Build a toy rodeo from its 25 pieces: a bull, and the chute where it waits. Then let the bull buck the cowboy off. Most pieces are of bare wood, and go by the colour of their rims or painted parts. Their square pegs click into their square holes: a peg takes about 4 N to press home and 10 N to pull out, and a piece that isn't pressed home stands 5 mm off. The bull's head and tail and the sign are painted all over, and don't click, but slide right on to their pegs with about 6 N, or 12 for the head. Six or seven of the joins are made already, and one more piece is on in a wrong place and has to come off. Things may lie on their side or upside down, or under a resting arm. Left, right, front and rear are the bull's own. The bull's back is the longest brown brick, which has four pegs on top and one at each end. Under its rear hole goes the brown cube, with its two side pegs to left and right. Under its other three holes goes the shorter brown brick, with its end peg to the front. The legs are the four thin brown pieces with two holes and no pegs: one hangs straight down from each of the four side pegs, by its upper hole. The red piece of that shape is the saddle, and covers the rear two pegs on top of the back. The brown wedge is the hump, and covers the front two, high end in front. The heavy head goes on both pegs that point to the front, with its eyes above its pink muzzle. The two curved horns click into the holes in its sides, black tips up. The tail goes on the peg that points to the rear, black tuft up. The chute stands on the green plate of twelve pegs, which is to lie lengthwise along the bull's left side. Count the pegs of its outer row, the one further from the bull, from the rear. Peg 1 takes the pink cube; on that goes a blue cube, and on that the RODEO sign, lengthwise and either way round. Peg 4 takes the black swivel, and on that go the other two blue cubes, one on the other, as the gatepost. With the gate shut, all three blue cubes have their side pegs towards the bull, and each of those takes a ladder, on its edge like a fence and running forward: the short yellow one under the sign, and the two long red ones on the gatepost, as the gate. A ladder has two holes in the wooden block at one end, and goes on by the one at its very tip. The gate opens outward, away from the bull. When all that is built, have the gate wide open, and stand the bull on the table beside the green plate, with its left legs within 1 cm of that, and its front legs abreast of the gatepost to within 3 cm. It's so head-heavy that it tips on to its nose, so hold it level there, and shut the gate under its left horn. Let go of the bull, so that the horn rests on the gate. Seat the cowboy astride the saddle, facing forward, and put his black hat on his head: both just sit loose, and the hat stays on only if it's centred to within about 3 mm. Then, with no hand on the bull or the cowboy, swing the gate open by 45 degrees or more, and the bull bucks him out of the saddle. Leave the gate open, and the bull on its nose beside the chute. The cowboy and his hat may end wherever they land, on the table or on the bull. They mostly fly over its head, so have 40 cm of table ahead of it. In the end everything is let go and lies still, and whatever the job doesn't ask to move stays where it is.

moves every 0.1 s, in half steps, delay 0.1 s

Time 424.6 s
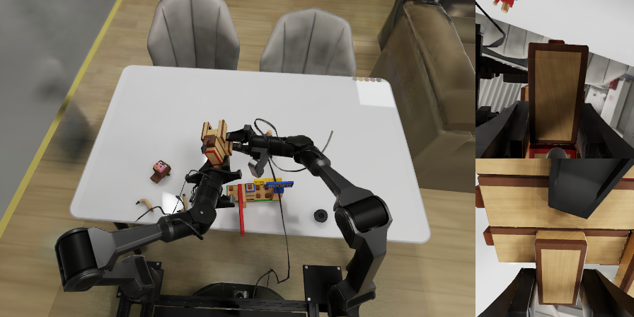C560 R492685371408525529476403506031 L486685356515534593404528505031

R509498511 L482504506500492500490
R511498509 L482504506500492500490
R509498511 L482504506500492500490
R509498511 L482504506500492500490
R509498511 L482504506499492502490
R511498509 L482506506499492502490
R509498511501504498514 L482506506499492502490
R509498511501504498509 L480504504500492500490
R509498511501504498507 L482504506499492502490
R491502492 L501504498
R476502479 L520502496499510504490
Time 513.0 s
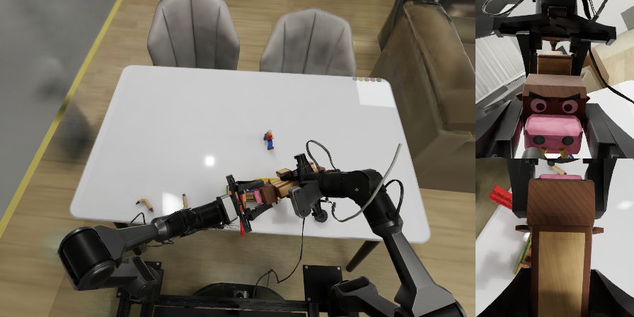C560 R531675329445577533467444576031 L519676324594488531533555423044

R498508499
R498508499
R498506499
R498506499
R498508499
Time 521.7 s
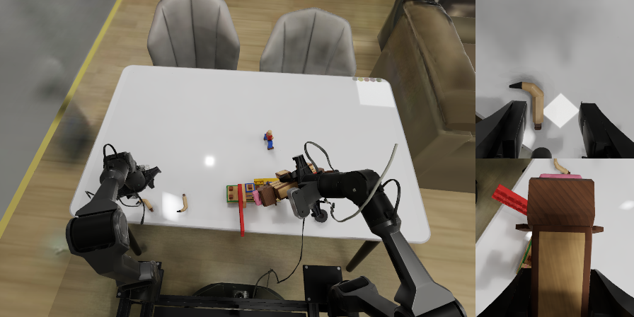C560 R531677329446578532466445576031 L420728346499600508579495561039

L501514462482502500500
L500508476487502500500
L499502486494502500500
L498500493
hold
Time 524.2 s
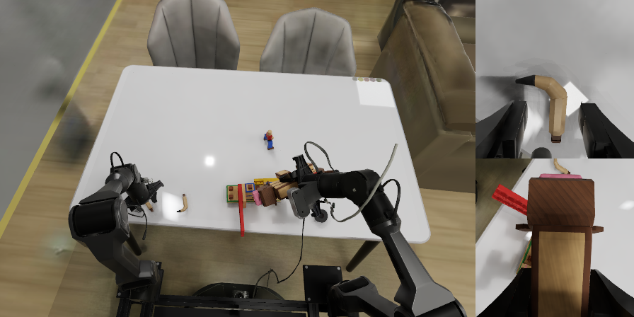C560 R531677329446578532466445576031 L419740340500600499579501561039

L500504506503500500460
L502504504501500498475
L502502504500500500487
L500502503500500500487
L500502503500498500487
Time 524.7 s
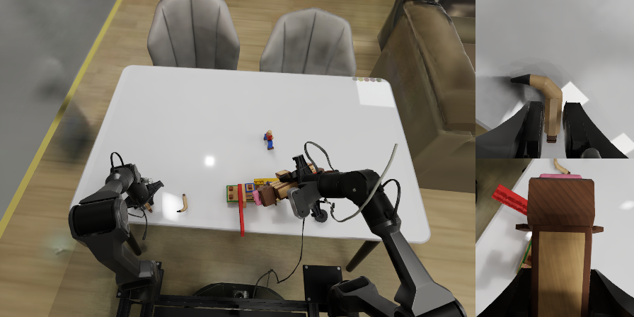C560 R531677329446578532466445576031 L419741340500600499579501561013

hold
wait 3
R513506525504514495490 L500482500
R528512548507528492490 L500462500500500500490
R541516569512540489490 L496456507506514505490
R546520579516542487490 L490452515509526511490
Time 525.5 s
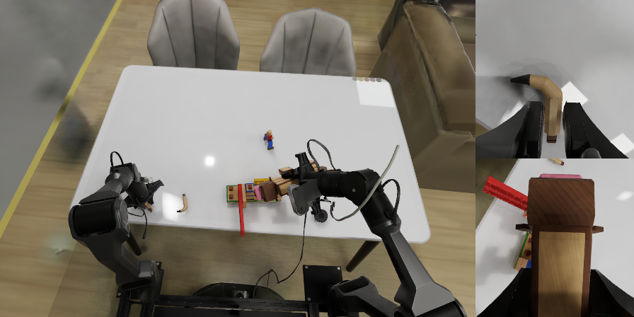C560 R533677332450578538472444578031 L419739340500600500579501561013

R547518583518542489490 L486460520514538515490
R546514584520542489490 L485466524516544519490
R543502587526540491490 L485470529519548521490
R544492590533538492490 L485472532521548521490
R538478591539532494490 L488474532519548521490
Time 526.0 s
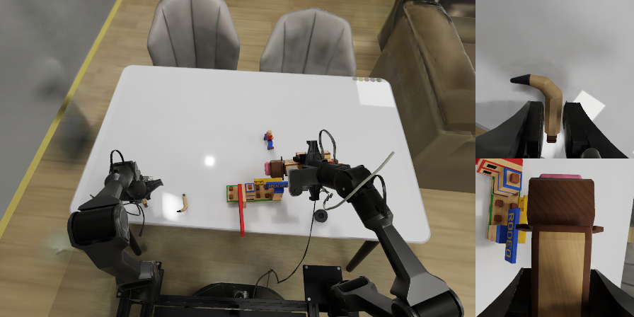C560 R542680347469575558493437577031 L417735344492599508591504542013

R530466591545528494490 L490476531519548521490
R517452588551522499490 L493474533520548523490
R505440586555516500490 L494474534520548523490
R482432577559504506490 L496472536520550523490
R463426568560492507490 L499470538520550523490
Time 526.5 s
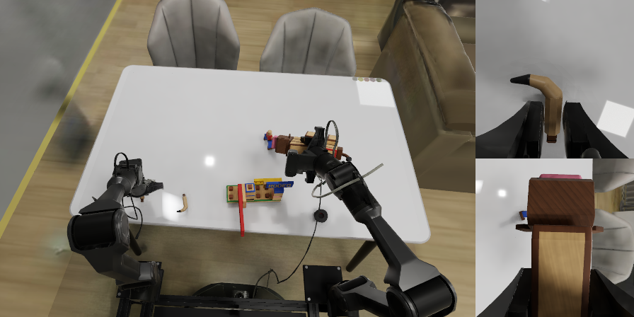C560 R547678363482560578509422562031 L415734349485597520598512513013

R439426550557480510490 L501466538522550524490
R420426534553470512490 L503464539522550524490
R403436512544458514490 L507464541522548524490
R392446494538452514490 L509464542523548525490
R417456486529462506490 L508466533520536517490
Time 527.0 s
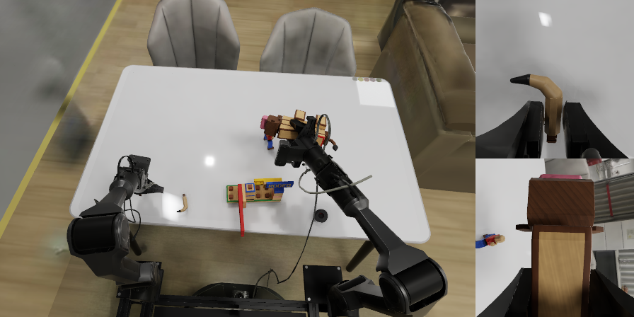C560 R536672373470536589515410541031 L416732354482593533596525484013

R419466475522460508490 L508464533520536517490
R417472465518456507490 L511462536521538518490
R428472467516462506490 L511464533520532514490
R423482455509458505490 L514462533521534515490
R422492446503456505490 L517460536521538518490
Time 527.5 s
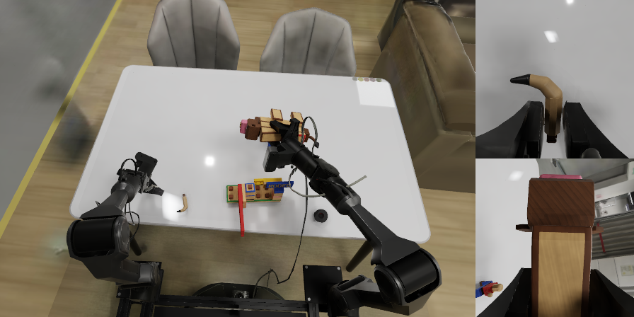C560 R522672372450527582515409539031 L417730358482589542587534466013

R438494452502464504490 L517462533521532515490
R441504446499462502490 L518460534523534517490
R442512442493462502490 L523456535524538518490
R454508450494470500490 L519458533521534515490
R458516445490470499490 L524456534523536517490
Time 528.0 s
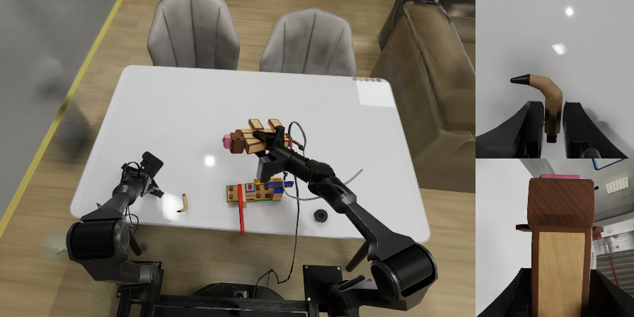C560 R510676364430528566509412546031 L419729361483585551575544451013

R459522441486470498490 L528454535524538518490
R469516450490476499490 L525456532522532514490
R482504466496486499490 L529454533524536515490
R495492485 L535452533527540518490
R501486496 L542448534528546519490
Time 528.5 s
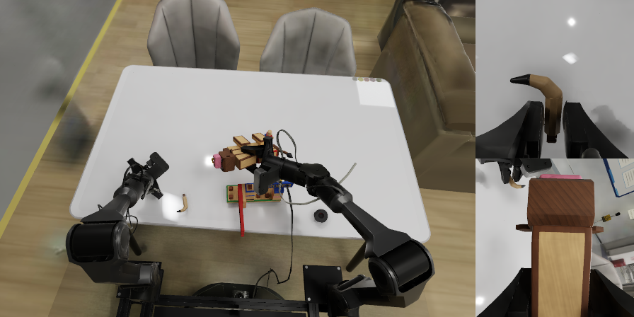C560 R503681355420533550500416555031 L423726364487580559557554438013

R504484498 L545446533530548520490
R504484498 L549444532530550520490
R504484498 L550444530530550520490
R503484500 L555444529530550520490
R504486501 L557444525531550519490
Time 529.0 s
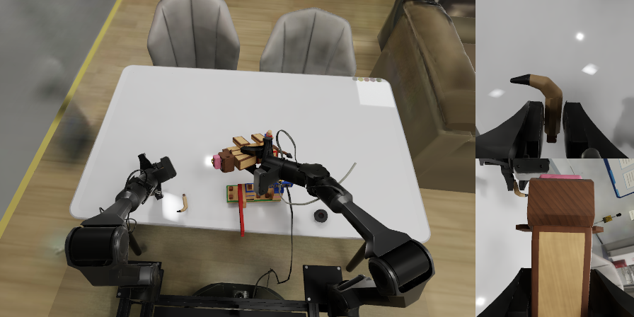C560 R503681355420533550500416555031 L429723367495573568531566431013

R506490502 L560442522531548519490
R503494503 L562442519533548517490
R502496501 L564442515534548519490
L565442514534548516490
L566440509534548516490
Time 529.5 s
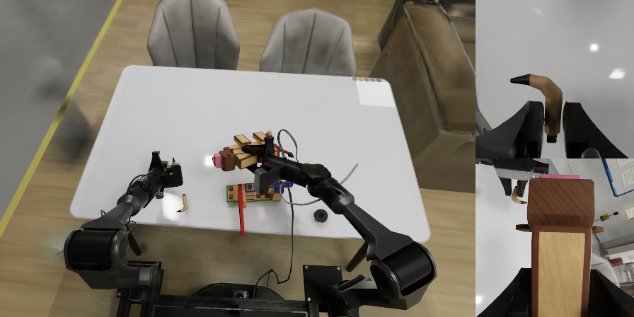C560 R504680355421532552501415553031 L438720368508566575498575434013

L567438508535546514490
L570438505535548514490
L570440502536548513490
L572440496536548513490
L575438493536548510490
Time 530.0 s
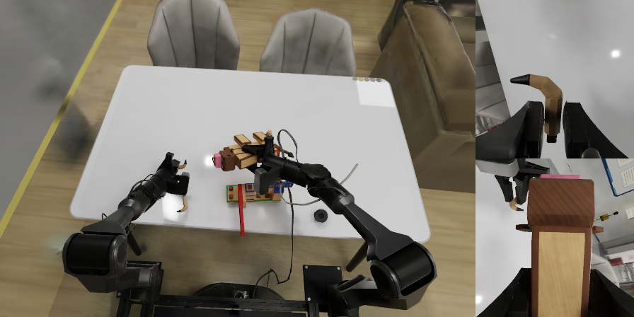C560 R504680355421532552500415553031 L449716367524558578467580450013

L574438490536546510490
L574438487538546509490
L574440482538546509490
L574440479538546509490
L573438473539546507490
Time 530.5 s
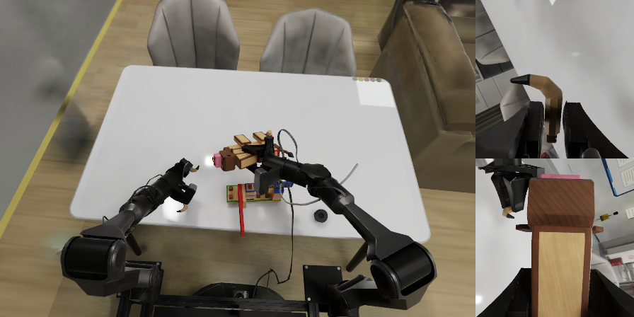C560 R504680355421532552501415553031 L459713364539551576448581472013

L573438470537548506490
L571440466539548504490
L572440462537546503490
L571440458538546501490
L568440455538546499490
